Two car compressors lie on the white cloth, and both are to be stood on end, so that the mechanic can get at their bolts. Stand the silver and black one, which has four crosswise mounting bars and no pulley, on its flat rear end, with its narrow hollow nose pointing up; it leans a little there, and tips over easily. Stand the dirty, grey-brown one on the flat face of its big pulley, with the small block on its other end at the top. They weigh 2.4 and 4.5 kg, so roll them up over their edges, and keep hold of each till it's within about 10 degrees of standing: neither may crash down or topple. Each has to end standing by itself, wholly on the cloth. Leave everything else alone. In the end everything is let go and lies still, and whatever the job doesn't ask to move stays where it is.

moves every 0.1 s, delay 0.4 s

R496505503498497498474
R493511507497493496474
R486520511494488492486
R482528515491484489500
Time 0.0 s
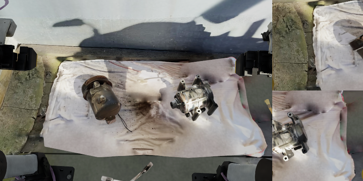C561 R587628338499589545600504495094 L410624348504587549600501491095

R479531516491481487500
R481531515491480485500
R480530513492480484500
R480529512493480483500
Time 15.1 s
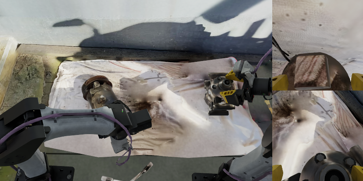C561 R576664347425556535542501591076 L474693324475586544410495458062

R520469512500512485500 L503504505
R519470508497515485500 L502504504501499499460
R519472505493519486500 L501503504500499499460
R520469504491522484500 L501503503500499499460
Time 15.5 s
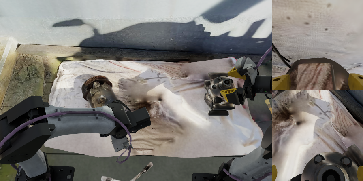C561 R577660348427557537548505588085 L474695326476586545409496458059

R520467504492523484500 L500503503500499499462
R520478505496519485500 L500503503500499499462
R522484505496520486500 L500503503500499499462
R523487505496520486500 L500503503
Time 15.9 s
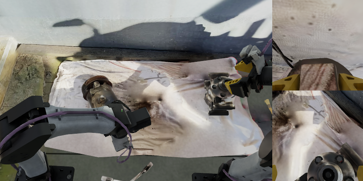C561 R578649348435564540559511580085 L475696326477586545409497459039

R523485508499518485500 L500503503
R523483508501518484500 L499503502
R523485508502517484500 L499503502
R523486509502517485500 L499503502
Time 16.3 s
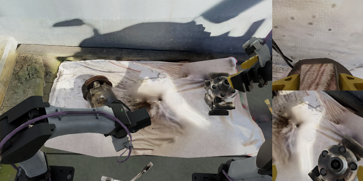C561 R577642345444572540572519567085 L475696326477586545409497459039

R524486511504515485500 L499503502
R525486512504516484500 L499503502
R525486512505517484500 L499503502
R525485512506516484500 L499503502
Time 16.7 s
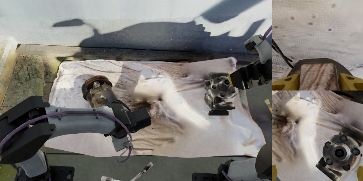C561 R577639342452579539581523554085 L475696326477586545409497459039

R525486514508512485500 L499503502
R524487517510508486500 L499503502
R523489518511505487500 L499503502
R522489519512503487500 L499503502
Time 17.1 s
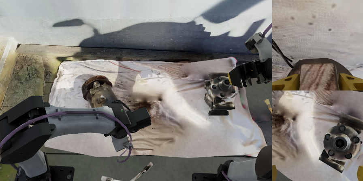C561 R578637340460584537588524541085 L475696326477586545409497458039

R522488520513503487500 L499503502
R522488520513502487500 L499503502
R520488520513502488500 L499503502
R517489519512501490500 L499503502
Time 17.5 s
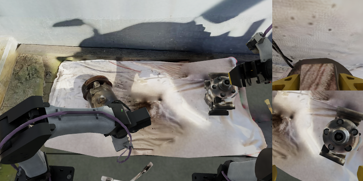C561 R579637339463586537591524535085 L475696326477586545409497458039

R512492517510501493500 L499503502
R509494514507500495500 L499503502
R506496511505500497500 L499503502
R503497507504499498500 L499503502
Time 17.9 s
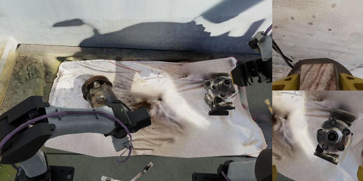C561 R581636340469586540592518534085 L475696326477586545409497458039

R501500504 L499503502
R500501502 L499503502
R500502500 L499503502
R499503499 L499503502
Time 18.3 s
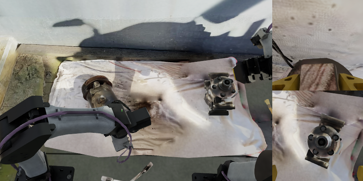C561 R583634343474585545593510534085 L475696326477586545409497458039

R499503499 L499503502
R498503499 L499503502
R498503499 L499503502
R498503499 L499503502
